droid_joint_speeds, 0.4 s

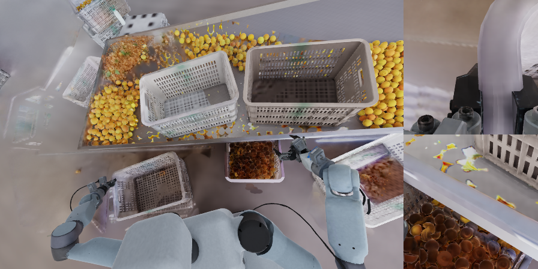R joints -133 51 110 121 51 -35 -51, 302 -468 535, 76 27 -60, 35 -94 1, 101. L joints 143 20 -50 -58 -109 2 24, 488 676 243, 57 -1 -82, 0 -100 1, 13. Camera 90 -238 1429, 39 14 -91, -25 -94 -25

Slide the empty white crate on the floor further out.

[0.00, 0.00, 0.00, 0.00, 0.00, 0.00, 0.00, 0.00, -0.47, -0.49, 0.14, -0.31, 0.29, 0.13, -0.25, 1.00]
